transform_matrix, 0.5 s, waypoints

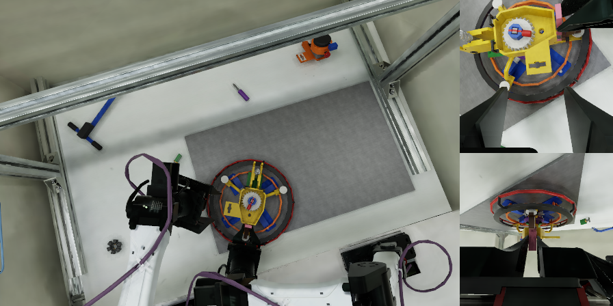R 174 40 105, 44 -23 -87, 46 89 0, 17. L 264 110 140, -1 -38 -93, -83 52 -21, 69. Camera 233 70 956, 18 -5 -98, -28 -96 0
right matrix: -0.770 0.459 0.443 0.174 0.399 0.888 -0.227 0.040 -0.498 0.002 -0.867 0.105; gripper: 0.017
left matrix: -0.561 -0.827 -0.006 0.264 -0.765 0.522 -0.378 0.110 0.316 -0.208 -0.926 0.140; gripper: 0.069

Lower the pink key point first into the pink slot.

right matrix: -0.767 0.464 0.444 0.174 0.398 0.886 -0.239 0.039 -0.504 -0.006 -0.864 0.105; gripper: 0.000
left matrix: -0.414 -0.889 -0.196 0.256 -0.794 0.458 -0.399 0.093 0.445 -0.009 -0.896 0.136
